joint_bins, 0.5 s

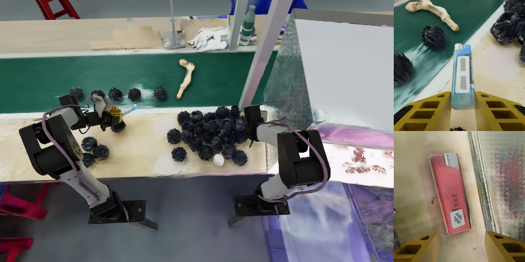R joints 5 89 37 -13 25 15, 309 -324 35, 41 -40 -82, -33 -90 27, 39. L joints 24 106 64 -32 65 71, 382 288 127, 48 -77 -41, -85 -53 2, 20. Camera -129 -18 865, 49 -2 -87, -5 -100 0

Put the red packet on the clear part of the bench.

127 130 127 132 127 126 93 128 128 128 128 128 128 23
